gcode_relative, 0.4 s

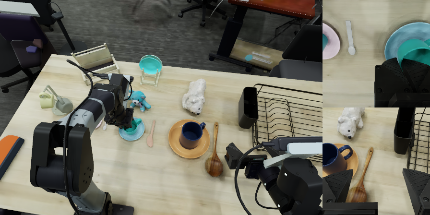R 251 -193 200, 85 16 -50, 19 -98 0, 92. L 326 256 46, 9 2 -100, 0 -100 -2, 5. Camera 11 49 758, 51 8 -86, 15 -99 0

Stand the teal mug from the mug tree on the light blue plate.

T1 G91 G1 X0.0 Y0.0 Z0.0 A0.0 B0.0 C0.0 S93.0
T2 G91 G1 X-0.4 Y0.4 Z-0.8 A0.1 B0.2 C0.1 S15.7
